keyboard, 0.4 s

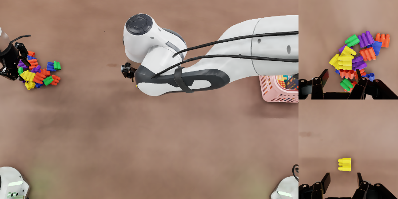R -31 813 420, -3 100 7, 100 3 0, 62. L -499 807 450, 1 100 -2, 21 2 98, 64. Camera 892, 0 93 38, 100 0 0

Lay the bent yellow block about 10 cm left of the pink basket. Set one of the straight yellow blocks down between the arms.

R> f5 x1 L> a4 f3
